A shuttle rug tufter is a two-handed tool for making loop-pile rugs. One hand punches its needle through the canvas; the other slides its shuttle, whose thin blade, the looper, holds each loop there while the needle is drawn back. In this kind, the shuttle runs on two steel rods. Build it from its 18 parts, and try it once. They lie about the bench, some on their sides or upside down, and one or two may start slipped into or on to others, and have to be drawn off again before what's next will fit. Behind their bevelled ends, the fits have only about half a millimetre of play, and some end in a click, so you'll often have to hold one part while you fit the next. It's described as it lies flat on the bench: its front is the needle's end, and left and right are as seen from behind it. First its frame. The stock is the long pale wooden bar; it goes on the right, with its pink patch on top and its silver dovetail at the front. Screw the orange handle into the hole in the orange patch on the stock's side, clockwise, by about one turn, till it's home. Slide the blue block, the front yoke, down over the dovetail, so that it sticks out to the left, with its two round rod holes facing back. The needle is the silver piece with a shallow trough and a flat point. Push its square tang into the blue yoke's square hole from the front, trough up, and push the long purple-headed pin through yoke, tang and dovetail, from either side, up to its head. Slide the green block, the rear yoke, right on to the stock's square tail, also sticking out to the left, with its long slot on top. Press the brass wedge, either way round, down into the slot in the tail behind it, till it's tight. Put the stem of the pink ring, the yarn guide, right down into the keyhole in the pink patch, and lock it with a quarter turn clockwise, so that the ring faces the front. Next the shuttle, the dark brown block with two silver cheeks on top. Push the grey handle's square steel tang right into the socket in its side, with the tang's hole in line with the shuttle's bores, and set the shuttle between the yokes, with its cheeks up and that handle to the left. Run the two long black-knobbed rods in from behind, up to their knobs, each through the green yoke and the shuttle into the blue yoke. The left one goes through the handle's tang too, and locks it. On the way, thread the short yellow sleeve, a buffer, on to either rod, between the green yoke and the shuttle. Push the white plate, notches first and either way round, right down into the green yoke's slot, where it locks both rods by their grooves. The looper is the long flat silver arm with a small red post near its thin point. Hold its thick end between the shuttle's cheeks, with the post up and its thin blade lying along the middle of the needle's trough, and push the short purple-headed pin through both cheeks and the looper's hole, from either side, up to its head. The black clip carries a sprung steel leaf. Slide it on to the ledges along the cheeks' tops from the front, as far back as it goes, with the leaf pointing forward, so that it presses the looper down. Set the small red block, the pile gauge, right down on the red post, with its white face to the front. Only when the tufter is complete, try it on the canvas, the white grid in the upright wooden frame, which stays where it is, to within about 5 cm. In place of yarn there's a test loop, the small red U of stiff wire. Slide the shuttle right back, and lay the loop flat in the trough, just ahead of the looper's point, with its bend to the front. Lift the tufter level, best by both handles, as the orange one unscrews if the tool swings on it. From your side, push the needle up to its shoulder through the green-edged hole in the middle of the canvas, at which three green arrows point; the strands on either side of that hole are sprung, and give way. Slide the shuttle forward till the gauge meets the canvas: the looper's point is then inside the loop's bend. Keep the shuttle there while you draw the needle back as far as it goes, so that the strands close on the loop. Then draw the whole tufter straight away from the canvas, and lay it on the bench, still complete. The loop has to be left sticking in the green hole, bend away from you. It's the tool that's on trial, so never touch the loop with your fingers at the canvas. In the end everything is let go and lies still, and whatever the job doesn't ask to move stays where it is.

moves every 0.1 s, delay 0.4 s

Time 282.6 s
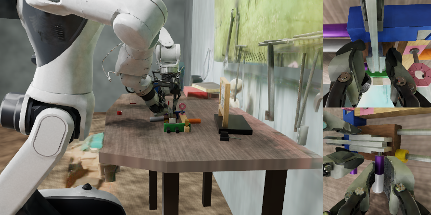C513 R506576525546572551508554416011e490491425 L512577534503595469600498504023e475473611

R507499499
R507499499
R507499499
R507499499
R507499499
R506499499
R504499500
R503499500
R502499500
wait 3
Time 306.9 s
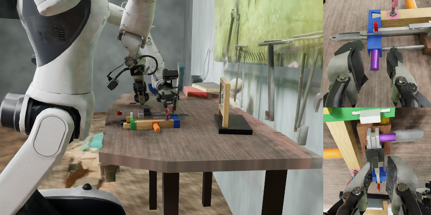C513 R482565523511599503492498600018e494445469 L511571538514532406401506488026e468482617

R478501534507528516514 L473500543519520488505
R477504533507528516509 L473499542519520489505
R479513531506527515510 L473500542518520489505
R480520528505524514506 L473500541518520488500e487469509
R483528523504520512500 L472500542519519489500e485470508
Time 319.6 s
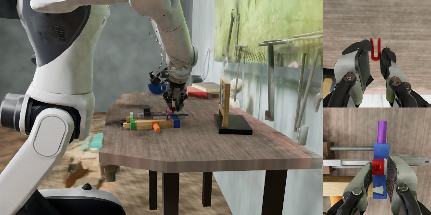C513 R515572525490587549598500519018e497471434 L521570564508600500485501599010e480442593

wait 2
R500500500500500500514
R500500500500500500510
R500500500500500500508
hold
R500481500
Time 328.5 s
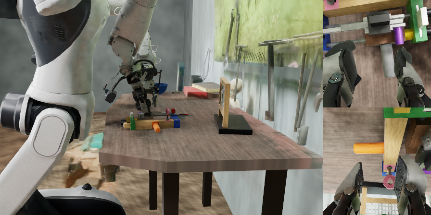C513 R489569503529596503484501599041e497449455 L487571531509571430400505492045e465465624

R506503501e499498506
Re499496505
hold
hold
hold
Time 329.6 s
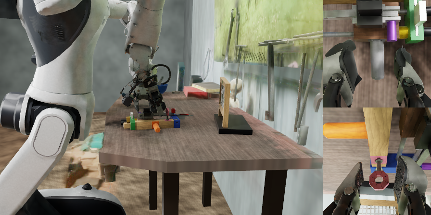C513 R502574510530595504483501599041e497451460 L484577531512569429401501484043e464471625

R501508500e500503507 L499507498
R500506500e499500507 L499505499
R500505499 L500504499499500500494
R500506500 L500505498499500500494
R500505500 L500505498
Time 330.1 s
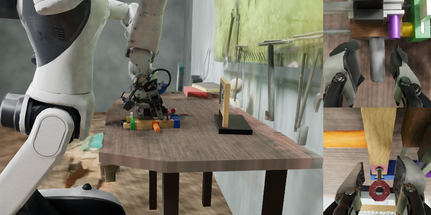C513 R503577510530595504483501599038e498454461 L484581531513569429401501484036e465473623

R500503500500499500462 L500502498500501500469
R501501500500499500462 L500500499500501500470
R500500500499500500475 L499500499500501500480
R500500500499500500475 L499500499500500500480
R500501500500500500475 L499500499500500500480
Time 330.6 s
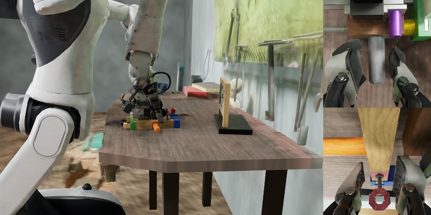C513 R503580510530595504483501599032e498455463 L485583531513569429401501483026e465475623

hold
hold
hold
hold
hold
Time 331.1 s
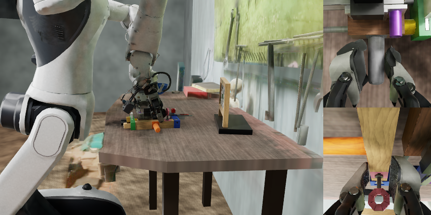C513 R503580510530595504483502598026e498455463 L485583531513569429401501484021e465475622

hold
R500496500 L500495499
R500491500 L500491500
R502482500500501500490 L504483501500502500490
R506476501500503500490 L510478502500502500490
R512472501500506499490 L518473504500504499490
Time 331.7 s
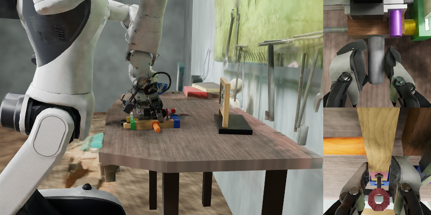C513 R503580510530595504483502598026e497454463 L484583531512569429401501484021e465475622

R516469501501507499490 L524470505500507499490
R521469501501509499490 L531470506500509499490
R525470500500511498490 L536472506500510498490
R525477500500510498490e492481502 L537479505500509498490
R524483501501508498490e493484505 L534485504500507498490
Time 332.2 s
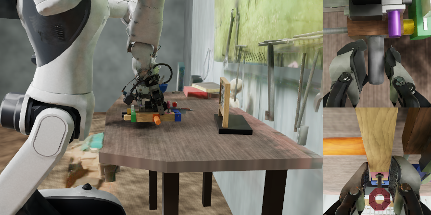C513 R504571509529596502488502599026e496448460 L487574531507569428401499490021e465468623

R520488501500506498490 L527490503500505498490
R517492500500504499490 L523494502500503498490
R514495500 L519496501
R513496500500502499490e496493506 L517497501500501499490
R510496500e495492509 L514497501
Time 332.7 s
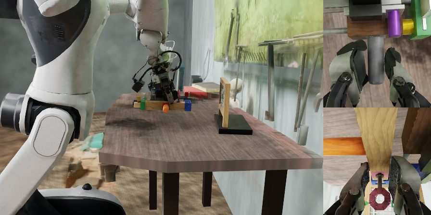C513 R514561509529596497504501600026e493440459 L500564533495569428400499506021e469461620

R509496500 L512498500
R509497500 L511498500
R508498500 L511499500
R508498500 L511499500
R508499500e497496507 L510499500
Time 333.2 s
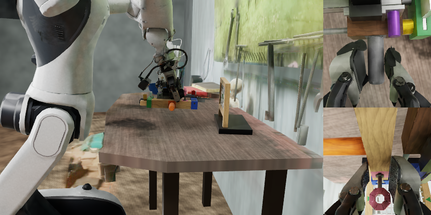C513 R519559508530595496508502600026e492438461 L507562534493569428400500509021e471461617

R505499500e497495507 L508499501
R504498500 L506498501
R502498500 L504498501
R501498500 L503498501
R501498500 L504498501
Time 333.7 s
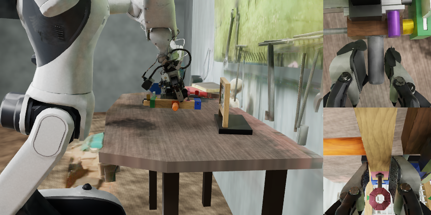C513 R522559508530595496508501600026e492437461 L510562533493569428400500509021e472462615

R501498500 L503499500
L502499501
hold
hold
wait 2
R501500500501501499490 L503500500500501499490
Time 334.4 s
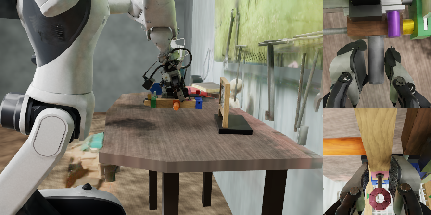C513 R523559508530595496508502600026e491436462 L511562533494569428400500509021e472462615

R502500500 L504501499500501498490
R503501499501501498490 L505501499500501497490
R504501498502501497490 L504502498
R502501498 L502501498
L500501498
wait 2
L499501499
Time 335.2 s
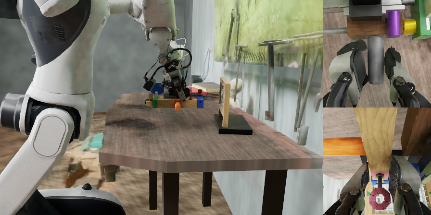C513 R524559508533594498509499600026e492436462 L513562533495569428401504510021e473462615

L498501499
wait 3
R503500500 L502501499
R506500500 L504500499
R510499500 L508500500
R512499500 L511500499
R514499499 L512500499
R514499499 L511500499
R513499499 L511500499499500499490
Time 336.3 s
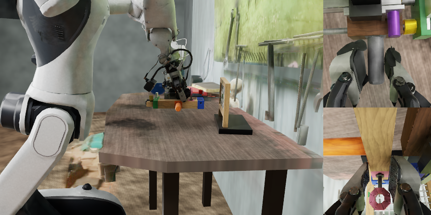C513 R525559508533594498509499600026e492437461 L514562533495569428401503510021e473462614

R513499499 L510500499
R510498500 L507500499
R509498500 L506499499
R509498500 L506499499
R510499499 L507500499
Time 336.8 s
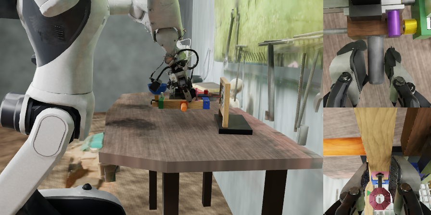C513 R531559507533594498509499600026e492438461 L519562533495569427401504510021e475464611

R508499499 L505500499
R508498500 L505500499
R509499500 L505500499
R508499500 L504500499
R505498500
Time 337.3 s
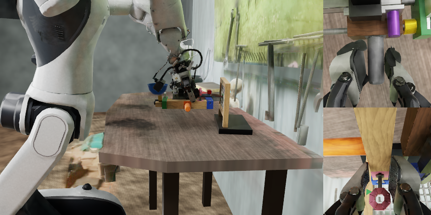C513 R534559507533594498509499600026e493438461 L522562532496568427401504510021e476465609

R503498501
R503498501
R503498501
R503498501
R502498501
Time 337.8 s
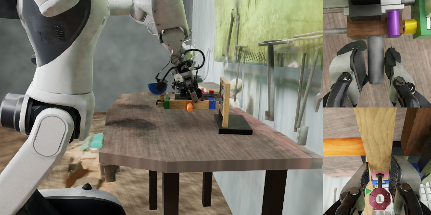C513 R536559507533594498510499600026e493439461 L524562532496568427401505510021e477465608

R502499501
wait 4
L503500500
R500500500 L506500499
L509499499
R499499500 L511499500
R500499501501500499490 L513498500
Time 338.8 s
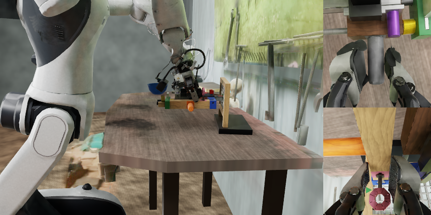C513 R536559507533594498510499600026e493439461 L524562532496568427401504510021e477466608

L516497500
L514497500
L510498499499499499490
L510497499e504498491
L509497500e504496491
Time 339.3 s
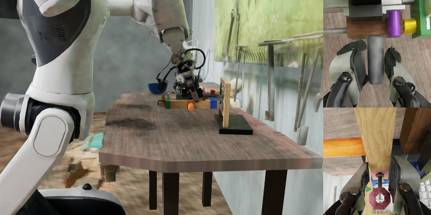C513 R537559506534594498509499600025e493439461 L526563532494569427401503511021e478467606

R500500500 L510498500
L511498500
L510498500
L506498500
L504498500
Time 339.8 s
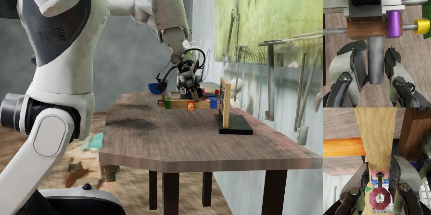C513 R537559507534594498510498600025e493438461 L530563531494568427401503511021e480467603

L503498500
L503498500
L504498500
L503498500
L503498500
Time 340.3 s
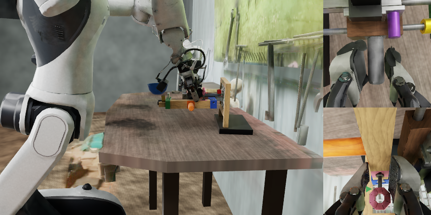C513 R537559507534594498510498600025e493438461 L532562531495568427401504511021e480467601

L502499500
L502499500
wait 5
L501499500
L502499500
L503499500
L503500500
L502500500
hold
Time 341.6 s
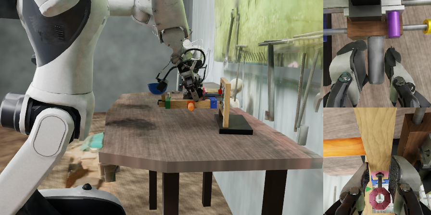C513 R537559507534594498510498600025e493438461 L533562531495568427401504510021e480467601

Le502497495
Le502497495
hold
hold
hold
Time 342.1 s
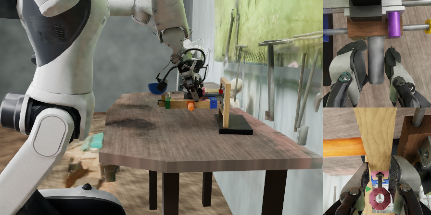C513 R537559507535594498510498600025e493438461 L533562531495568427401504510021e481468600

R498500500
R495500500
R492500501
R489500502 L501500501
R487501502
R486501503 L501501501
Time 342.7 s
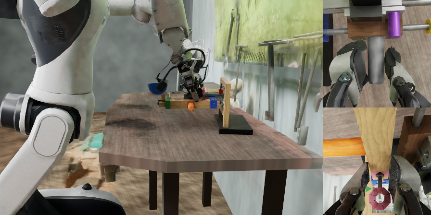C513 R537559506535594498510498600025e493438461 L533562531495568427401504510021e481467600

R485501503 L501501501
R486501503 L501501502e503496494
R489501503 L501501502e503496493
R490501503 L501501502
R489501503 L501501502
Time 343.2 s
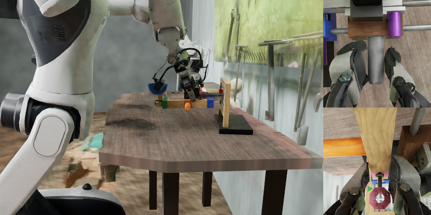C513 R533558506536593498510498599025e492437460 L533562531495568426401504510021e481467599

R488501503 L501501502
R490501503 L501501502
R490501503 L501501502
R492501503 L501501502
R494501502 L501501502
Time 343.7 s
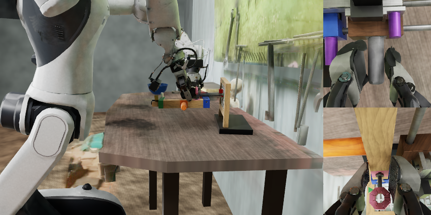C513 R530558507536593498510498599025e492437460 L533561531495568426401504510021e482465598

R495501502 L501501502
R495501502 L501501502
R495501502 L501501502
R495501502 L501501502
R496501502 L501501502
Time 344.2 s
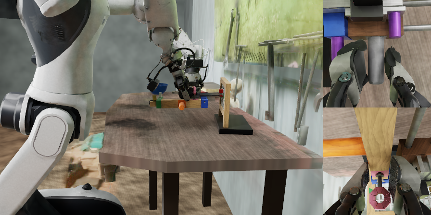C513 R528558507535593498510498599025e492436460 L534561531495568426401504510021e482465598

R497501502 L501501502
R498501502 L501501502
R498501501 L501501501
R498500501 L501501501
L501501501
L501501501
L501501501
L501501501
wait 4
R499501501 L501501502
R500501502 L501501502
R500500502 L501501503
R500500502 L500501503
R500500502 L500501503
L500501502
L500501502
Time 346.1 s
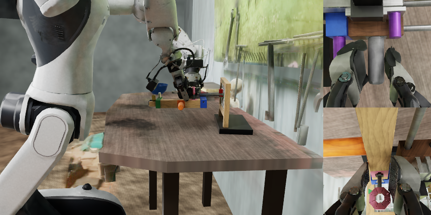C513 R527558507535594498510498600026e492436461 L534562531495568427401504510021e482465598

L500501502
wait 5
R500500501 L499501502
R498500502 L497501503
R495500502 L494501503
R491500501 L490501502
R487500501 L486501502
R486500501 L485500502
R487500501 L486500502
R492500500 L490500501
